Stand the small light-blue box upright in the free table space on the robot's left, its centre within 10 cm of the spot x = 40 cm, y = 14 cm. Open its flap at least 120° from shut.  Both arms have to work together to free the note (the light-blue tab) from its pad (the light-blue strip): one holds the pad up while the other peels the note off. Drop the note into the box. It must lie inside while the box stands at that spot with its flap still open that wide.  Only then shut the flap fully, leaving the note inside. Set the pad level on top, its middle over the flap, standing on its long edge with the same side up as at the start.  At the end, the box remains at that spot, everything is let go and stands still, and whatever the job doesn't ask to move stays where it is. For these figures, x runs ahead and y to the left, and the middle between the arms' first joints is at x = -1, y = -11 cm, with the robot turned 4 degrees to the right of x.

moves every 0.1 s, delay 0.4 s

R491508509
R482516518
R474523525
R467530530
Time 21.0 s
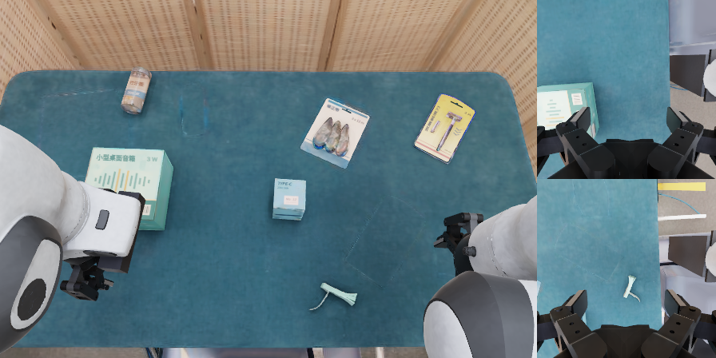C569 R567645266501600499491500400085e556561148 L443649275500600497490497401085e431561160

R464534532
R464533533497501502500
R465532534497501502500
R465530534498501502500
R465529534498501502500
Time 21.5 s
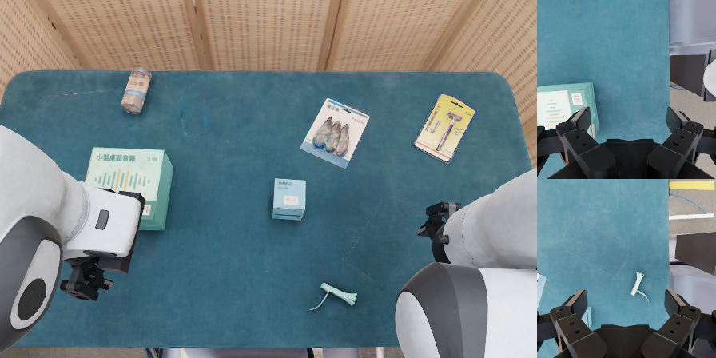C569 R560650273503600502492502400085e556558155 L443649275500600497490497401085e431561160

R464529534498501502500
R464529533498501502500
R464529533498502502500
R464530533497502502500
R464531534497502502500
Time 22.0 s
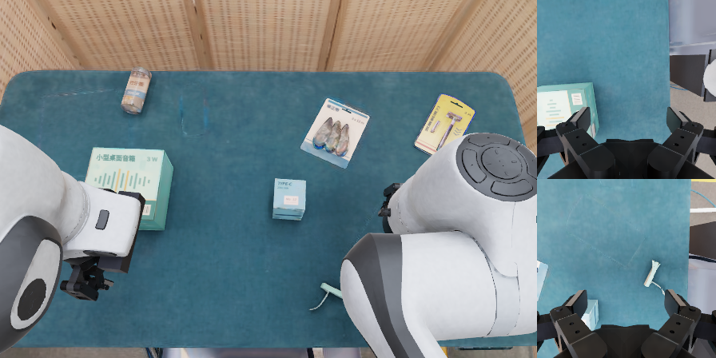C569 R550660284503600502494502400085e556554171 L443649275500600497490497401085e431561160

R465531534498501502500
R466532535
R466532534
R468531534
R468531534
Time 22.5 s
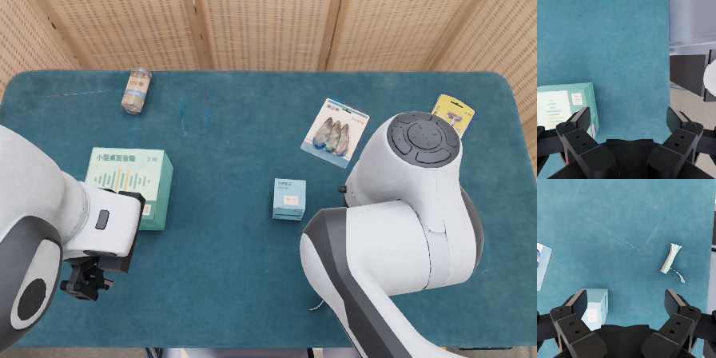C569 R538669295501600501494501400085e555554188 L443649275500600497490497401085e431561160

R468531535
R470530533
R477525526
R480522523
R484519520
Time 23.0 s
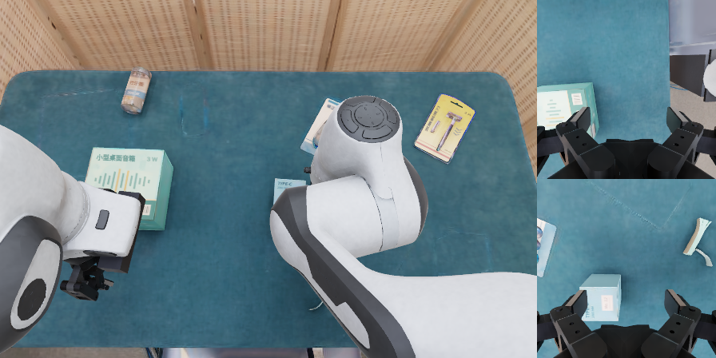C569 R528678304499600501494501400085e554556204 L443649275500600497490497401085e431561160

R485516518
R486515516
R487513514
R489512512
R490512511
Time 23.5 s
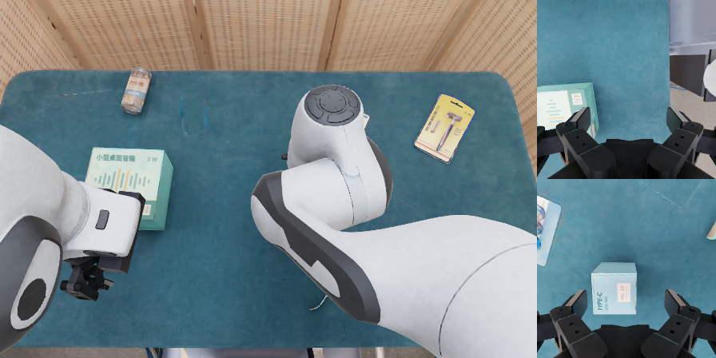C569 R520686313499600500494500400085e552561217 L443649275500600497490497401085e431561160

R491512510
R492512510
R492511509
R494510507
R495508506
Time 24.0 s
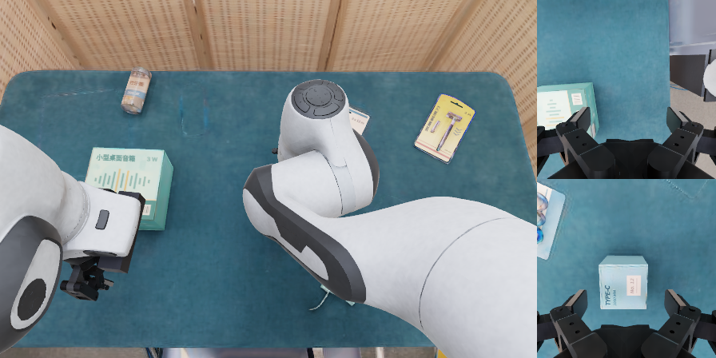C569 R517688316499600500494500400085e551563221 L443649275500600497490497401085e431561160

R497507504
R497506504
R498506503
R498506503
R498505503
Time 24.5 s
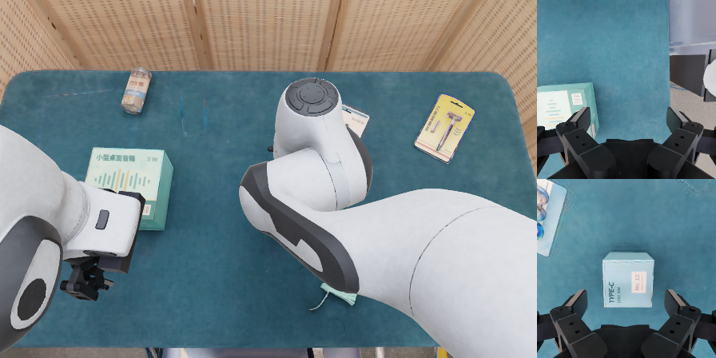C569 R515689318499600500494500400085e551564224 L443649275500600497490497401085e431561160

R498504502
R499502502
hold
hold
hold
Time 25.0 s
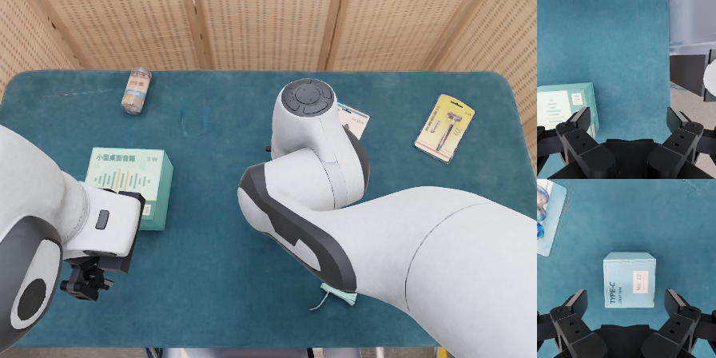C569 R515691318500600500493500400085e551565225 L443649275500600497490497401085e431561160

R501499499
R501499499
R501499499
R501499499
R501499499
R501499499
hold
R501504496500499500500
R501509494
R501519493
R501527493
R501528493
R500528495
R500524497
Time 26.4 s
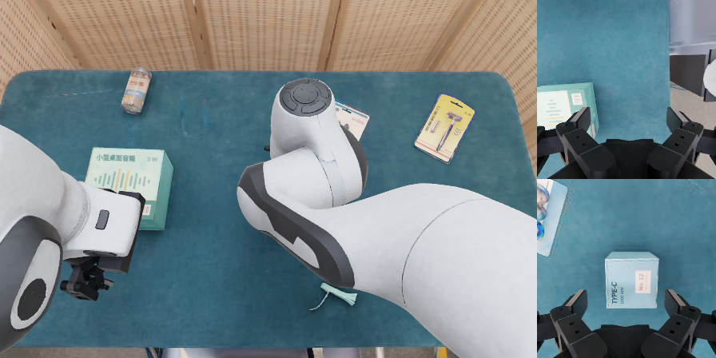C569 R515692319500600500493500400085e550566226 L443649275500600497490497401085e431561160

R500520498
R500516498
R500514498
R500513498
R499513498
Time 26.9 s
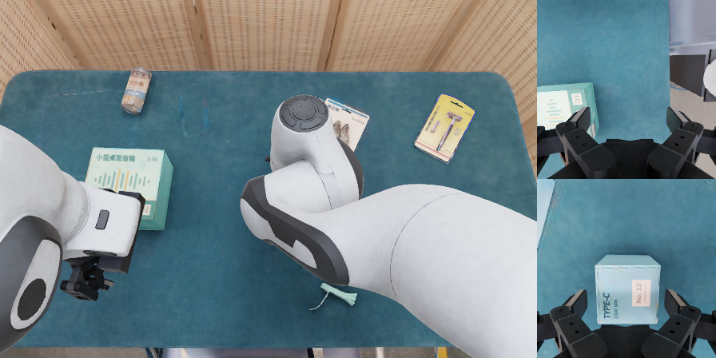C569 R515700318500600500494500400085e550568229 L443649275500600497490497401085e431561160

R499513498
R500511498
R500508498
R500506498
R500504498
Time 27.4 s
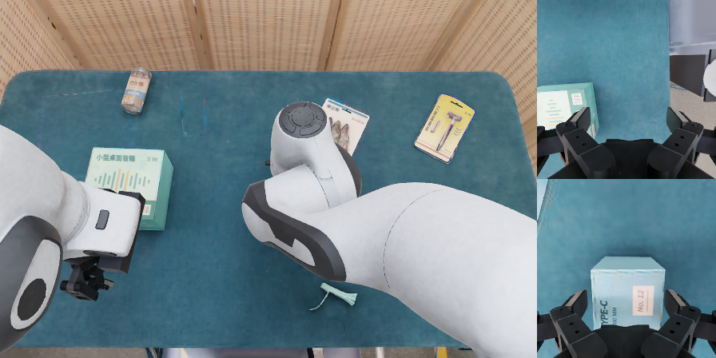C569 R515704318500600500494500400085e550569231 L443649275500600497490497401085e431561160

R500503498
R500503498
R500503498
R500502499
hold
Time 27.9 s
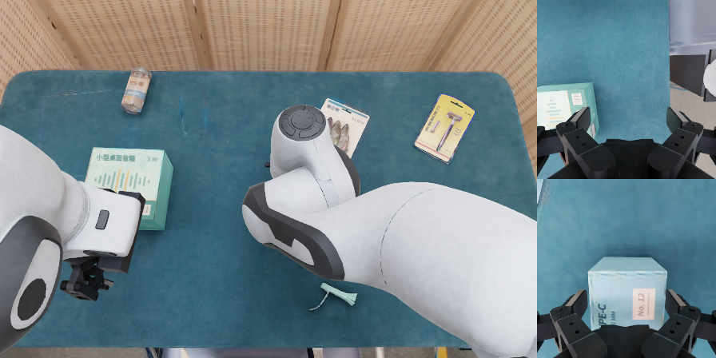C569 R515705318500600500494500400085e550570232 L443649275500600497490497401085e431561160

hold
hold
hold
R500499500500499500460
R500499500500499500460
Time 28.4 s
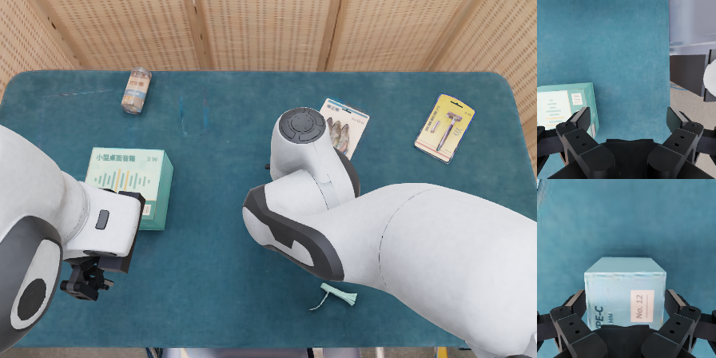C569 R515706317500600500494500400085e549570232 L443649275500600497490497401085e431561160

R500499500500499500460
R500499500500499500460
R500500500500499500460
R500500500500499500460
R500500500500499500460
hold
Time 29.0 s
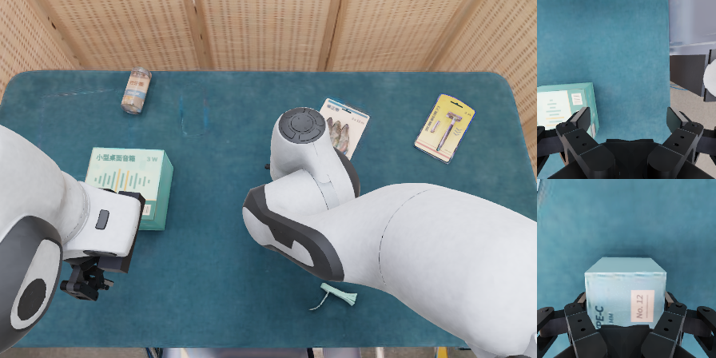C569 R515706317500600500494500400067e549570232 L443649275500600497490497401085e431561160

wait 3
R494487496500492501490 L499507501500499497500
R488473492500485501490 L498514501501498493500
R487472492500486500490 L498514501501498493500
R483474487499483500490 L498521500500497490500
R480480482499480500490 L499525500500497488500
R477487478498476500490 L499529501500497487500
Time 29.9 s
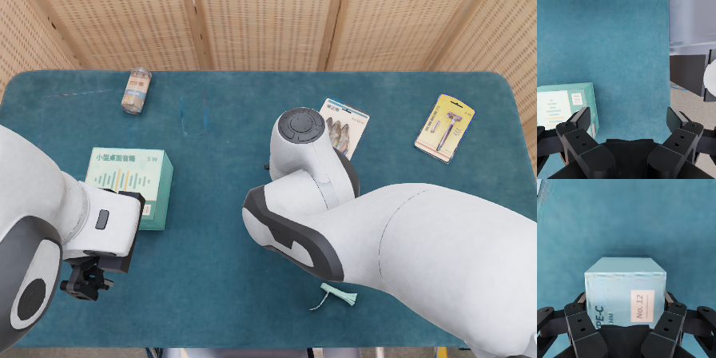C569 R514706317500600500501500400067e549570232 L442649275501600497490497401085e431561160

R475492476498475499490 L498532502501497486500
R474494475499474499490 L498533502500497486500
R474494476499474499490 L498533502500497486500
R474493477499474499490 L498532502500497486500
R474493477500474499490 L499531503500497486500
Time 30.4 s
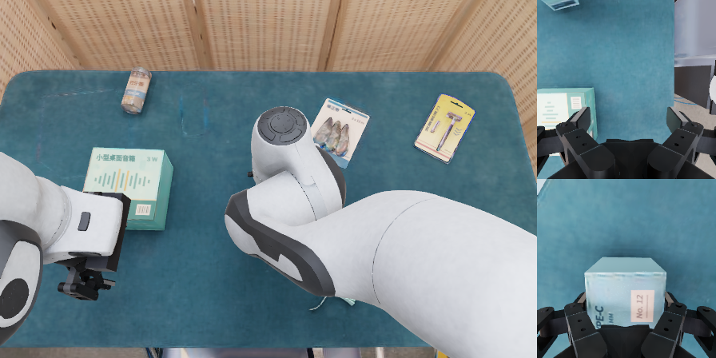C569 R504701313499600501527501404067e548568229 L441655276513599499495500400085e429560161

R474493478500473499490 L499531503501497486500
R474493478500473499490 L500532503501497486500
R474493479500473499490 L500532502501497486500
R474494479500474499490 L500532502500497487500
R473494479500474499490 L500532502500496487500
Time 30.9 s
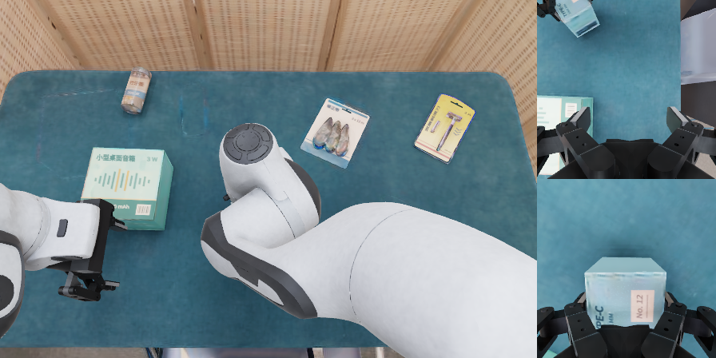C569 R493701306499600500555500416067e546568228 L439663276527596501500501400085e427559164

R473495479499474499490 L499532503500496487500
R473496480499474499490 L499532503500497487500
R473497480499474499490 L498533503500497488500
R472498481499473499490 L497533503500497488500
R471500482499473499490 L496533503500496489500
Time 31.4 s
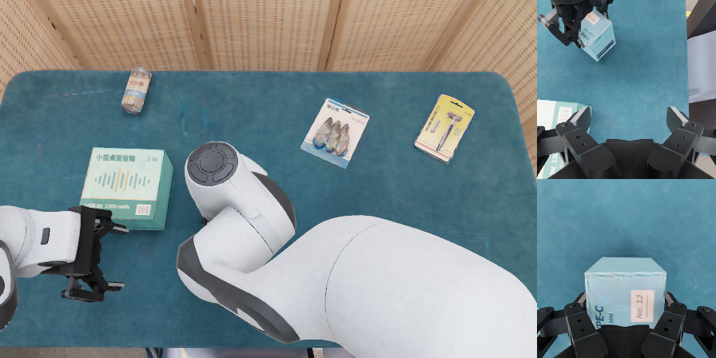C569 R480700298499600501582501443067e544568227 L438672277545589505506502400085e423557172

R470500482499474499490 L495533503500496489500
R469501484498474499490 L494533504500497490500
R470500486498475499490 L494531505500497490500
R472499490498478499490 L493528506500498492500
R476499493498482499490 L494524505499499493500
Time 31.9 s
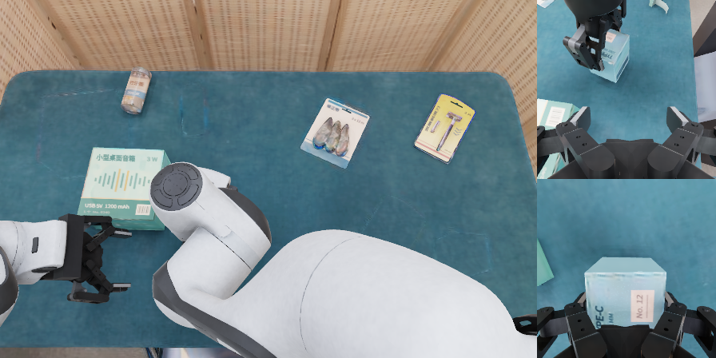C569 R470700290499600501597501475067e541568226 L438681277559580509512502401085e421555183

R483499498498488499490 L495518505499500496500
R486499499498490499490 L496515505499500496500
R488499500499491499490 L497513505500500496500
R488499499499492499490 L498512504500500496500
R487499498499492499490 L497513503500500496500
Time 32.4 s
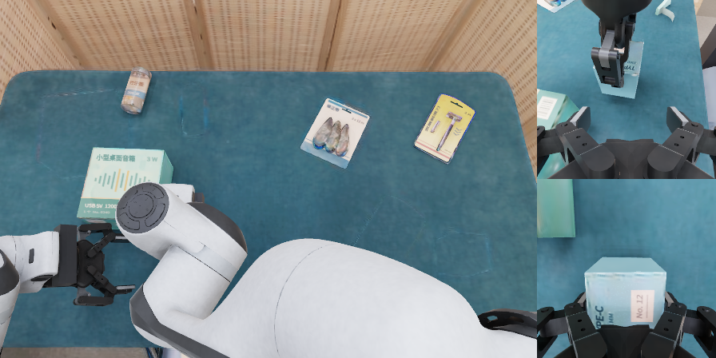C569 R461700284500600501600500502067e539569227 L436689278567573512517501401085e421554195

R487498498498492499490 L497513503500500497500
R487498498498492499490 L497513503500500497500
R488498499498493499490 L497512503
R490498501498496500490 L498510503
R493499502 L498509503
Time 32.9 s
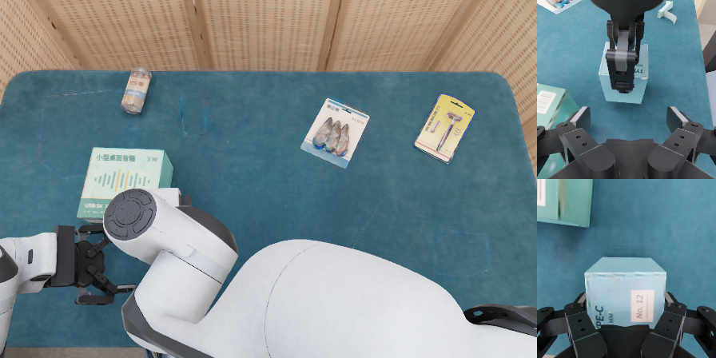C569 R458700283500600501599500511067e538570228 L436691278570570513518501402085e422554201

R495498503 L499507503
R496498504 L499506503
R496498504 L499506502
R496498504 L499505502
R496498503 L499506501
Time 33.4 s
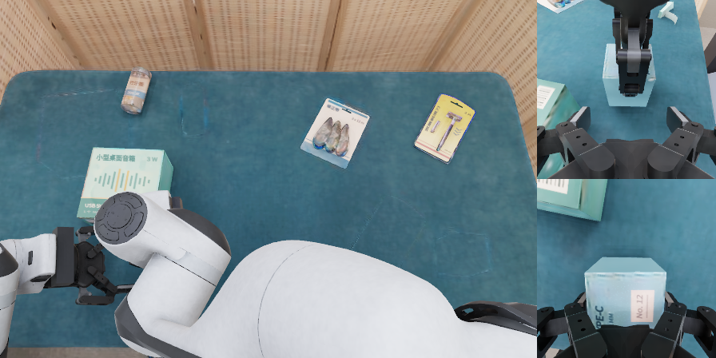C569 R456700282500600501598500517067e537571228 L435693278571569513518500402085e424555206

R497499502 L499505501
L500503501
hold
hold
R502500499 L500498500
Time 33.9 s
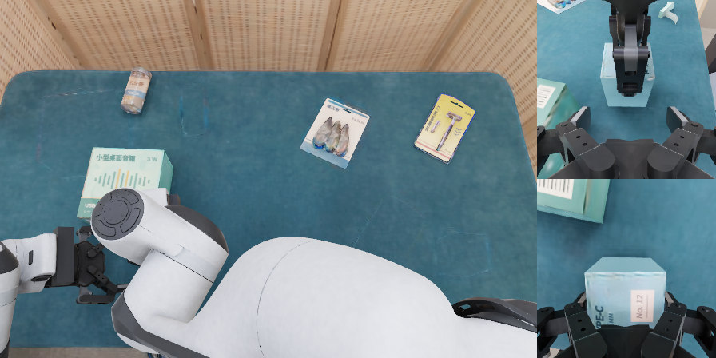C569 R454700283500600500598500518067e537571229 L435694279572569513518500402085e424555208

R501499498 L500498499
R501499498 L500498499
R501499498 L501498499
R501500498 L501498499
R501500499 L501498499
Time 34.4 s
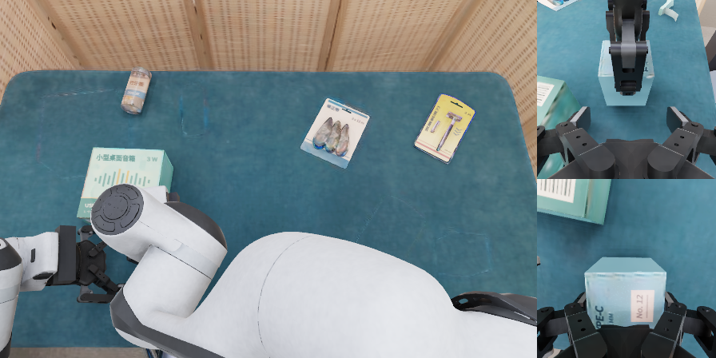C569 R454700283500600499598500518067e537572230 L435695279571569513518500402085e425555210

R502500499 L501498499
R502500499 L501498499
R502505499 L501498499
R501509499 L501498499
R501512499 L501498499
R501514500 L501498499
R500515501 L501498499
R499512502 L501498499
R498512503 L501498499
R497512503503499500490 L501498499
R497510504503499500490 L501498499
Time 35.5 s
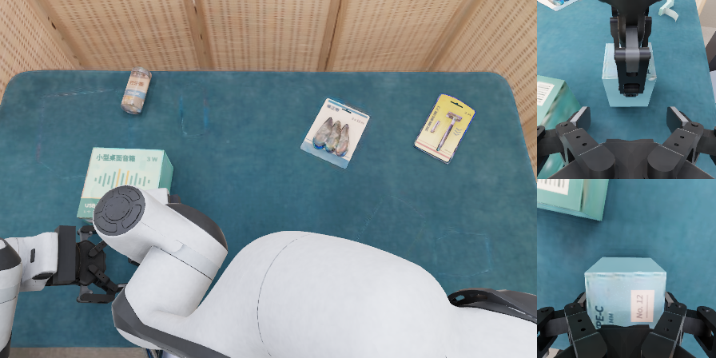C569 R455702282500600498598500518067e537572231 L435695279571569513518500402085e425555210

R497508503503500500490
R497506504503500500490
R497504505504500500490
R497504505504500501490
R496504505504500501490
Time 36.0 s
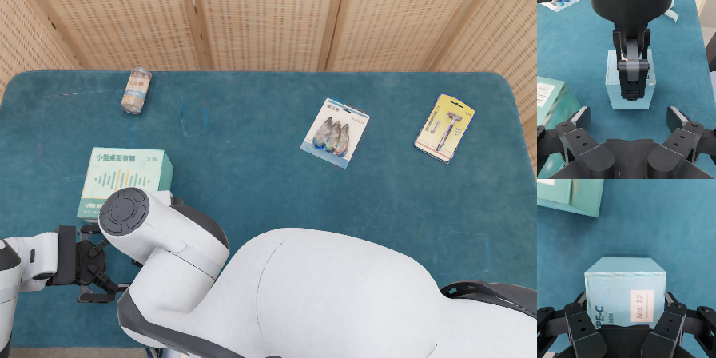C569 R455705281501600497598500518067e536574232 L435695279572569513518500402085e425555210

R497504503
R499503500
hold
hold
hold
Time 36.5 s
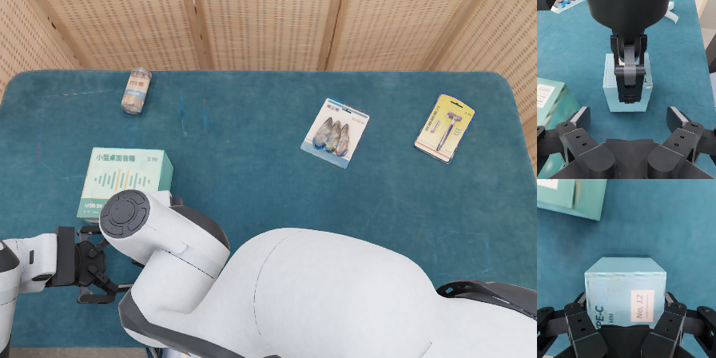C569 R455706283500600499598500519067e536574232 L435694279572568513518500402085e424555209

hold
R501499500500500500518
R501499500500500500518
R501499500500500500518
R501499500500500500513
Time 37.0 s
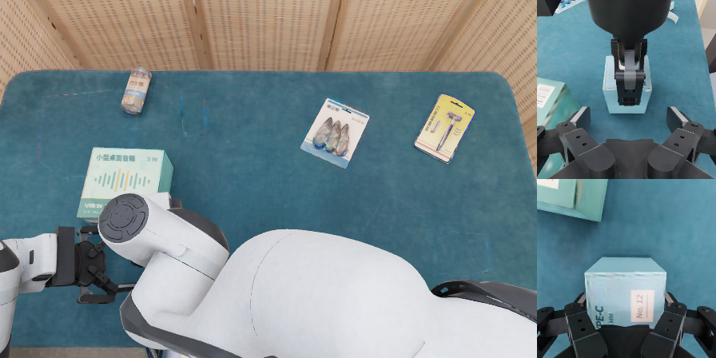C569 R454706283500600500598500518067e535574233 L435694279572568513518500402085e424555209

hold
hold
hold
hold
hold
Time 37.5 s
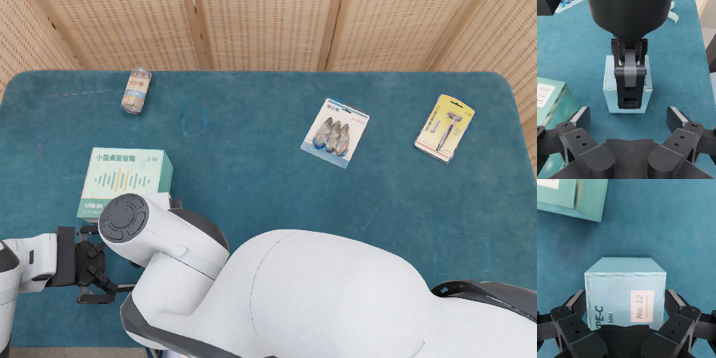C569 R454706283500600500598500518085e536573232 L435695279572569513518500402085e424555209

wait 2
R502490498
R502481495
R503472490
R504466483
R507465473
R510465466
R512474467495499502490
R513482472493498505490
R513489480491497507491
R509494488493498507500
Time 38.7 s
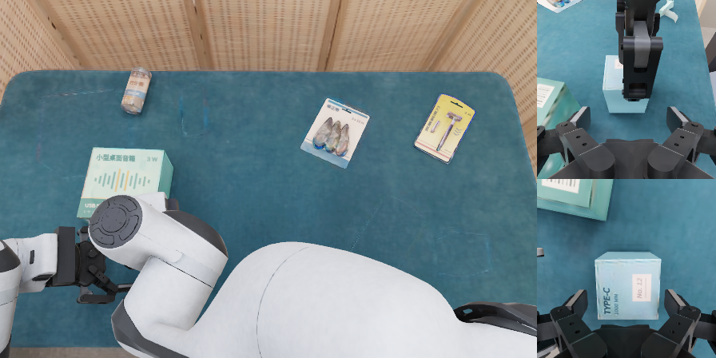C569 R454697279499600502599501517085e538569227 L435695279572569513518500402085e424555209

R506497491493498509489
R502497489493498510489
R502497487492497511490
R502496488493497511500
R502495491495498508460
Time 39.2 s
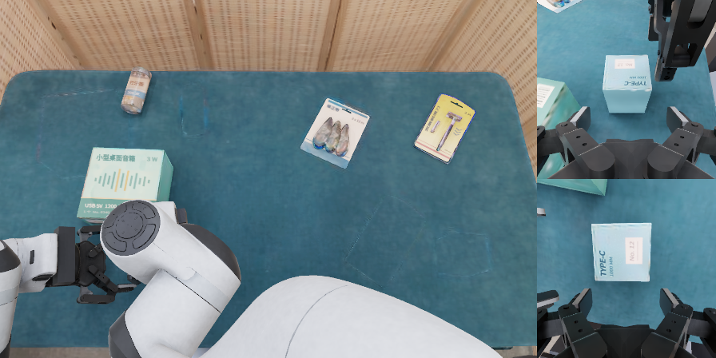C569 R458693272494600495598507517074e542564220 L435695279572569513518500402085e424555209

R500495494497498505460
R498494495499498503460
R496494495499498502460
R495493495500498502467
R496494496500498502479
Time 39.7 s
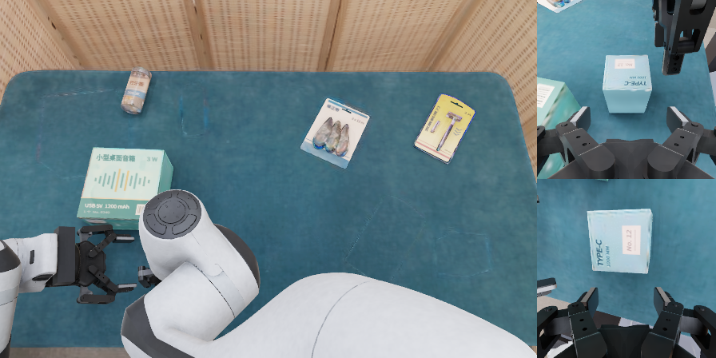C569 R460694270484598487597518517054e545563220 L435695279572569513518500402085e424555209

R497494497500499502493
R499496499
hold
hold
hold
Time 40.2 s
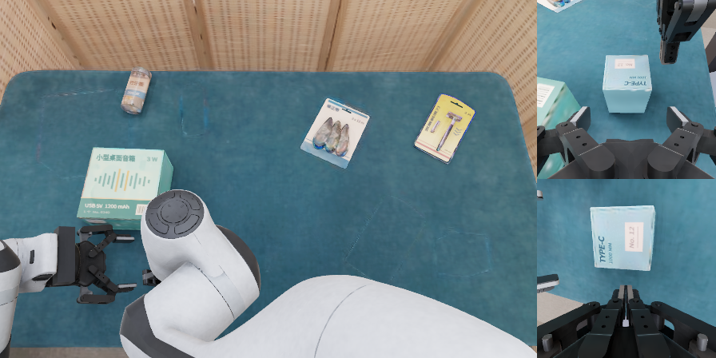C569 R459693268482597486596520518001e546563220 L435695279572569513518500402085e424555209

hold
hold
hold
hold
hold
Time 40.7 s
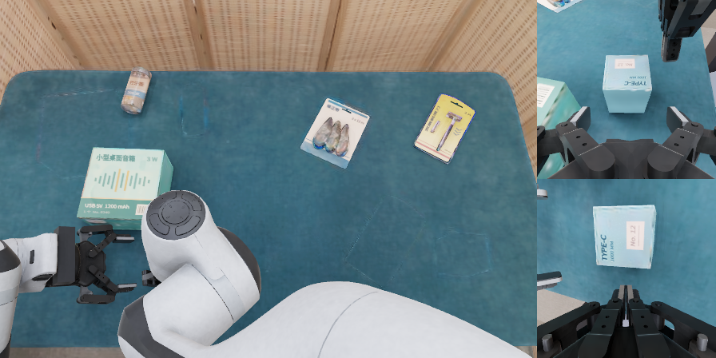C569 R459692268482597486596520518001e546562219 L435695279572569513518500402085e425555210

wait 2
R499505500 L508509502500499499500
R499510501 L516517504
R499514502 L524524506
R499518502 L528530506
R499517503 L521527503
R498517503 L518526504
R498517503 L515523507
R497516503 L514520510
R497514503 L510516510
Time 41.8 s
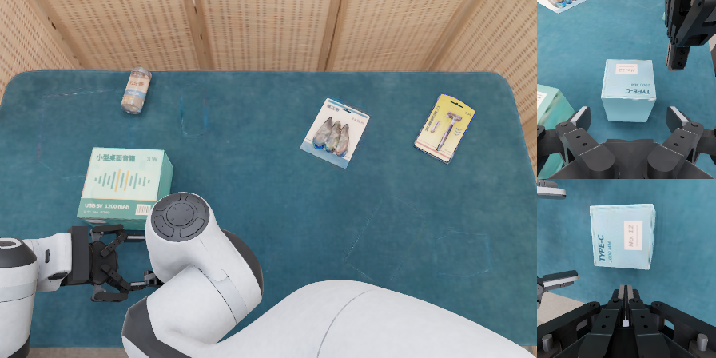C569 R460694268481597486596522517001e546563220 L442699280573567513520498402085e428556215

R497511503 L509514510
R497509503 L508513510
R497507503 L509513511
R497507503 L510513510
R497506503 L510513510
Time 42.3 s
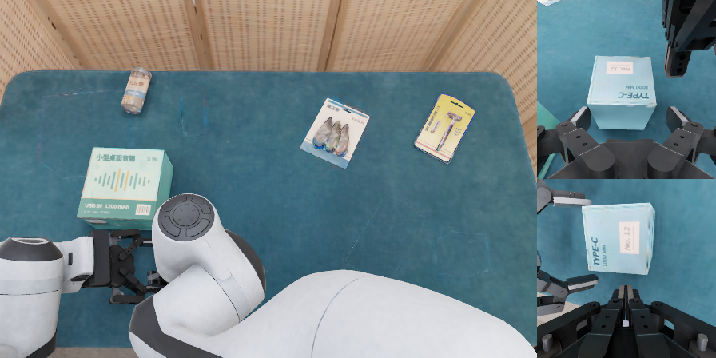C569 R460697268480597485596522517001e546564222 L446705279572568512519497402085e432558222

R496504502 L510513510
R496501503 L508512510
R497499503 L506510510
R499498502 L504508509
L503507509503500500500
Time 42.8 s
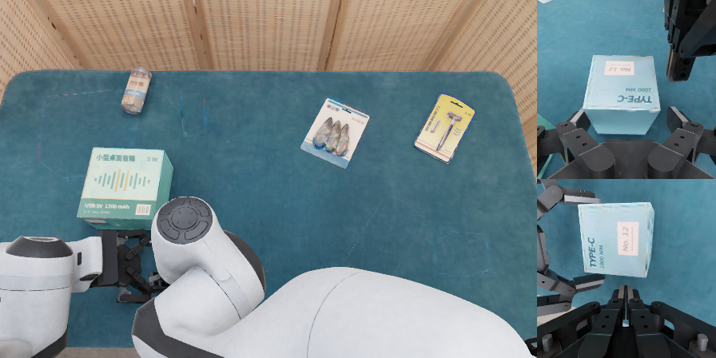C569 R460699269482597486596521519001e545565223 L449707280572568513520497402085e434559225

L503506509503500500500
R502499499 L503505507
R502499499 L502504505
R502499499 L501502503
R502499499
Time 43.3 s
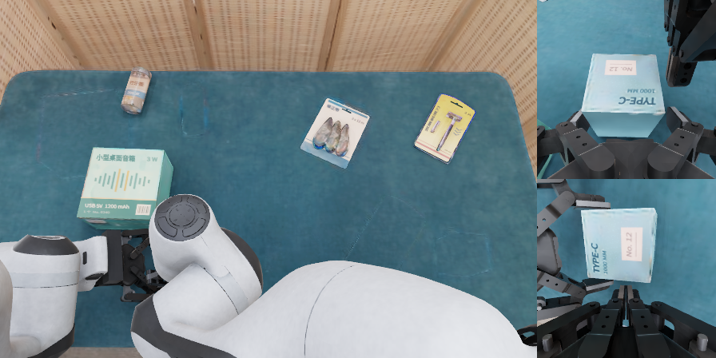C569 R459699270481597486596521518001e545566225 L450708281572568514520499402085e436560227

R502499499
L499497500
L499497499
L500498499
L501498499
